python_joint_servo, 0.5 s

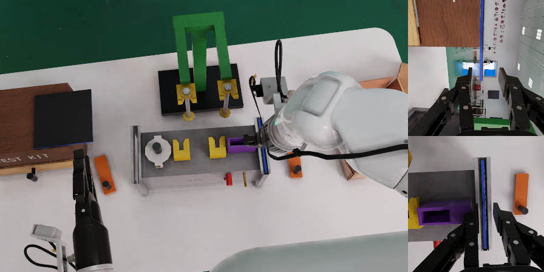R joints 115 -77 -97 62 -101 -71 143, 526 -129 156, 24 0 -97, 0 -100 0, 20. L joints -24 78 33 -57 -58 51 33, 521 272 160, 99 15 -7, 7 0 100, 36. Camera 253 27 980, 34 -3 -94, -8 -100 0
right.servo_j([2.016, -1.348, -1.693, 1.088, -1.761, -1.247, 2.494])
right.gripper.move(0.020)
left.servo_j([-0.427, 1.354, 0.571, -0.988, -1.019, 0.889, 0.577])
left.gripper.move(0.036)

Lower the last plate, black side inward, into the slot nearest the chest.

right.gripper.move(0.022)
left.servo_j([-0.546, 1.361, 0.582, -0.867, -1.020, 0.862, 0.525])
